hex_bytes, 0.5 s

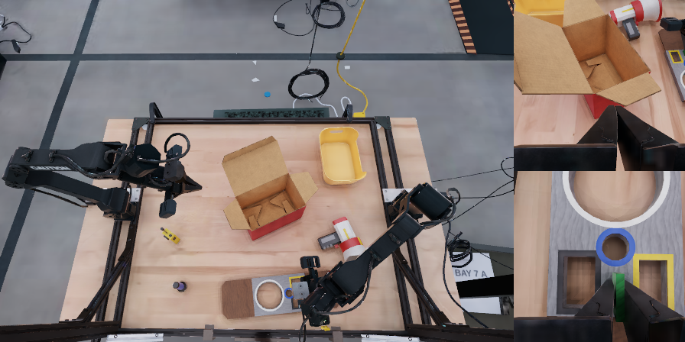R 118 993 47, -39 92 -3, -9 0 100, 5. L -168 754 290, 76 65 0, 1 0 -100, 0. Camera 1032, -1 91 41, 100 2 0

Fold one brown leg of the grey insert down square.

9868D15CE7D285260CFFF83489B8107BD80183BFFF
